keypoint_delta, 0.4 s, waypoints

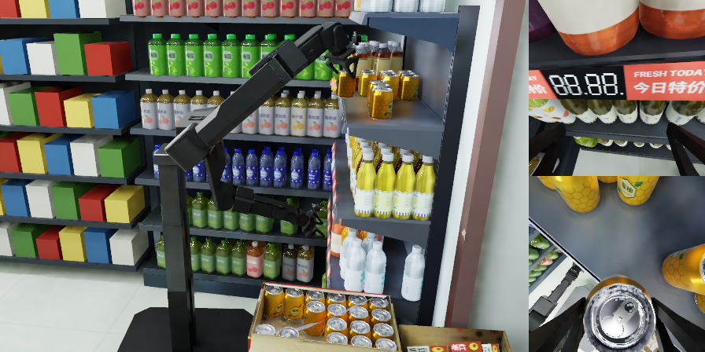R 296 219 1663, 40 88 25, 55 -1 -83, 63. L 268 968 1924, 86 51 7, -3 18 -98, 99. Base. Camera 324, 0 34 94, 100 0 0

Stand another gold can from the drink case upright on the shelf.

R524499511523499467478500536 L500500500500500504500501495 B500500500
